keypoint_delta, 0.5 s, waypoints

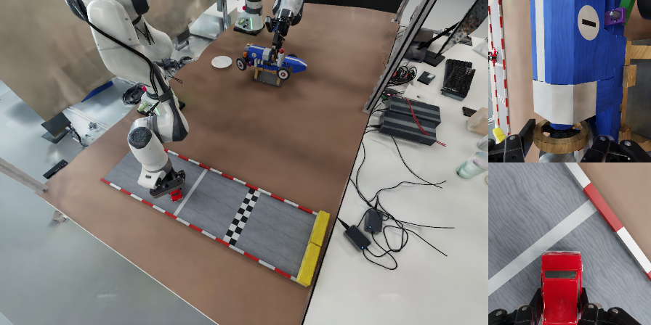R -314 840 428, 0 100 1, -89 1 -45, 45. L 159 709 1219, -29 68 -67, 27 73 62, 63. Camera 869, -1 83 56, 100 2 0

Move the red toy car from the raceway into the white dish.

R501500501464500481535499517 L482475471518509546530591578
